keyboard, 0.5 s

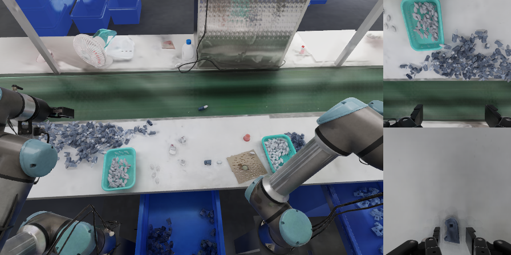R 795 1010 558, 0 100 -1, 5 -1 -100, 41. L -467 618 450, -1 88 48, -100 1 -4, 88. Camera 1047, 1 84 55, 100 -1 0

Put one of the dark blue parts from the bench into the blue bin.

R> f9 x40
